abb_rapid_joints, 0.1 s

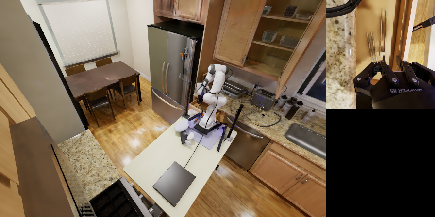R joints 23 19 20 -149 -39 155 -7, 261 265 -16, 0 -20 -98, -100 7 -1, 37. Camera -1413 -451 1382, 58 49 -65, 65 -76 0
MoveAbsJ [23.1,19.2,19.8,-149.3,-39.1,155.2,-7.0], vmax, fine, tool0;
g_MoveTo 37.3;

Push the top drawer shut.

MoveAbsJ [32.2,17.4,23.2,-149.2,-39.5,152.8,7.8], vmax, fine, tool0;
g_MoveTo 37.7;
